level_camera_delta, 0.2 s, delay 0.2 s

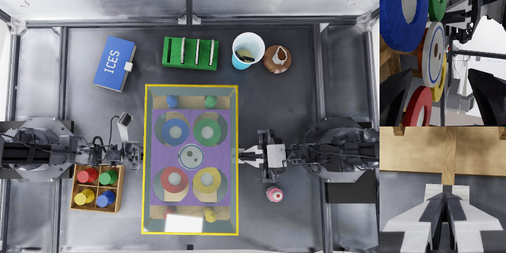R 149 803 -20, -84 53 -6, -6 0 100, 0. L -54 744 -16, 97 26 -1, 26 -97 1, 55. Camera 865, -1 100 9, 100 1 0

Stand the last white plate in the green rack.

L514500500499500500499
